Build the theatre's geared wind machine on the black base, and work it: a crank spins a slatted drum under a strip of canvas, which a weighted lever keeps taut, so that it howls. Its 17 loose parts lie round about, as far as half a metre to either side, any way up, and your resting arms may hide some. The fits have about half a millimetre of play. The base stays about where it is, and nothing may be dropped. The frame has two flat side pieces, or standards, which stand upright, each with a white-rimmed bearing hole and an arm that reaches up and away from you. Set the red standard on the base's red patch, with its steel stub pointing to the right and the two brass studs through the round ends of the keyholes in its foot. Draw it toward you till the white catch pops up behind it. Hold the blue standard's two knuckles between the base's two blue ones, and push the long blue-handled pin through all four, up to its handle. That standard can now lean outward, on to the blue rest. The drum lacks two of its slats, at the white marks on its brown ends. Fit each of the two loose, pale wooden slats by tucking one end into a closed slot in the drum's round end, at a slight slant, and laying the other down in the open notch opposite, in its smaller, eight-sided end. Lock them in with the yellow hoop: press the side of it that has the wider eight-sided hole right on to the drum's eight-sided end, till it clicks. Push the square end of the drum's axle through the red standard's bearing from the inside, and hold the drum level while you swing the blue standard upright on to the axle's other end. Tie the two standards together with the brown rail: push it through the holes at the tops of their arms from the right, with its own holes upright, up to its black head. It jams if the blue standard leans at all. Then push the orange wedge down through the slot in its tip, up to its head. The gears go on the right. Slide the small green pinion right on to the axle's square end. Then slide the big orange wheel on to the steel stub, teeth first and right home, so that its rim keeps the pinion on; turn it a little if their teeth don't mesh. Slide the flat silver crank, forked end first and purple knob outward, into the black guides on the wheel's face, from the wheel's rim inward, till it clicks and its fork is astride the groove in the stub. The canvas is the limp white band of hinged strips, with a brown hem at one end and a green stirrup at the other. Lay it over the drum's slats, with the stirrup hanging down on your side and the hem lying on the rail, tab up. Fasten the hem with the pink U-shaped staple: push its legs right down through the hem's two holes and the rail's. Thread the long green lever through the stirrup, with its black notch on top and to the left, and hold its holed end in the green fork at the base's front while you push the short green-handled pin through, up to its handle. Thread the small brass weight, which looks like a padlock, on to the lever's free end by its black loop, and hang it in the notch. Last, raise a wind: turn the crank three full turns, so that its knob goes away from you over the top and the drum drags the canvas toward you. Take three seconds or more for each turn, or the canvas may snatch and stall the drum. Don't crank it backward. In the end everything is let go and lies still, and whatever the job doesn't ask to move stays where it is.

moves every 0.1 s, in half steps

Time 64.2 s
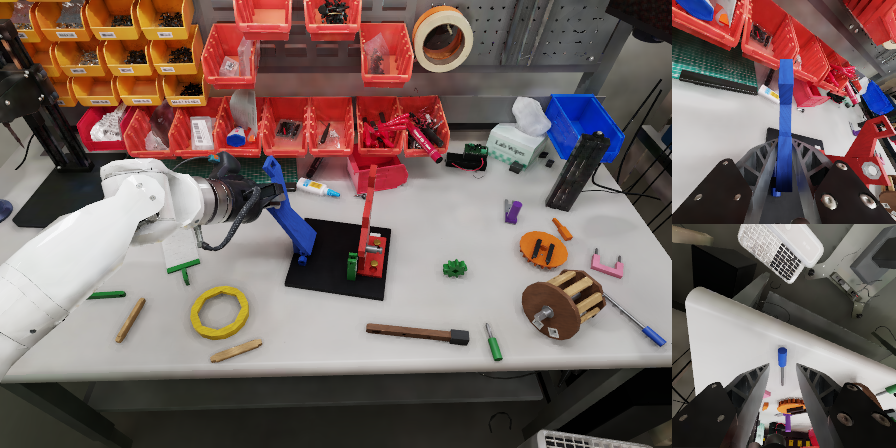C548 R645658327479588542411501454031e620558237 L474638388549560564584447485012e400599272

L502502502e504518502
L502504502500502500490e504520502
L502506502
L498510502500498500490
L498514500
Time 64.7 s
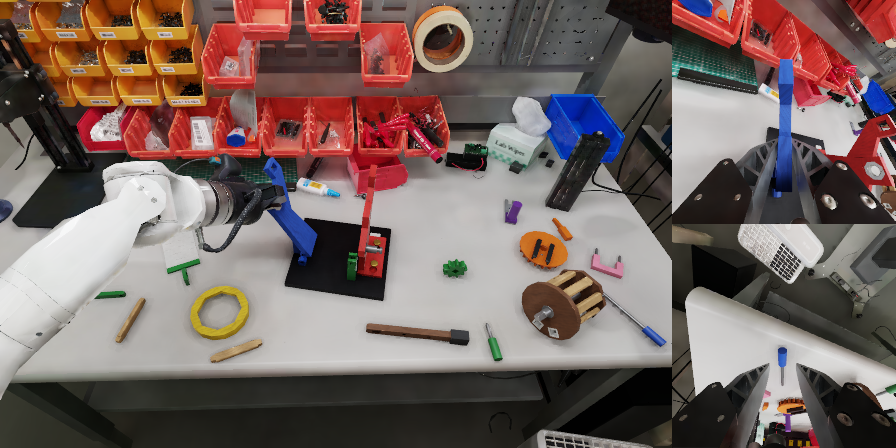C548 R645658327479588542411501454031e620558237 L474640388549560563583447485012e400602272

L500514500
L500500500
L500500500
hold
hold
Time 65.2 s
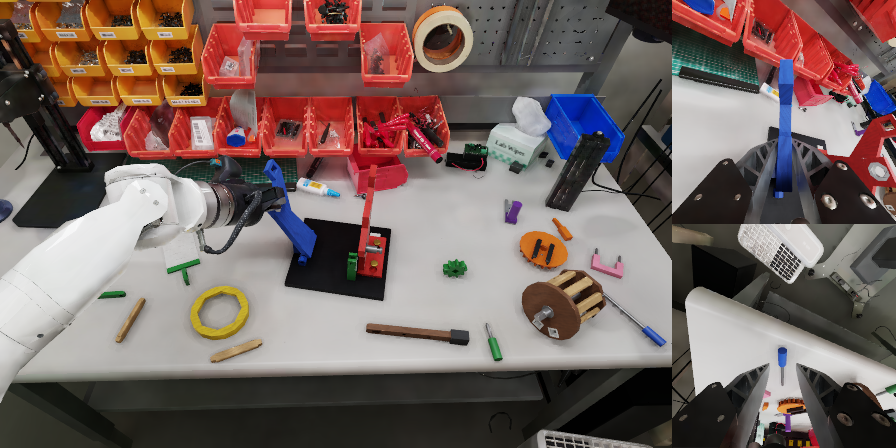C548 R645658327479588542411501454031e620558237 L474641388549560564584447486012e400602272

hold
L500504500
L500508500
L500510500
L498508500
L500500500
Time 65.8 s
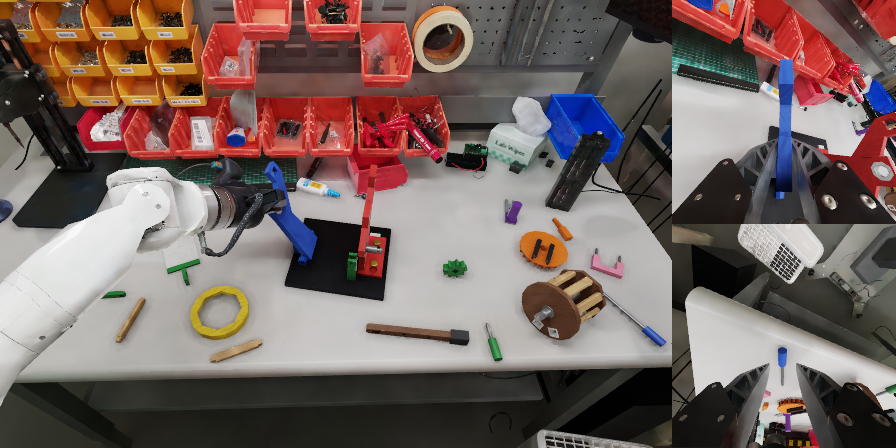C548 R645658327479588542411501454031e620558237 L474642388549560564584447486012e400602272

L500500500
hold
hold
R498500504498502500500
R495498511
R493498515
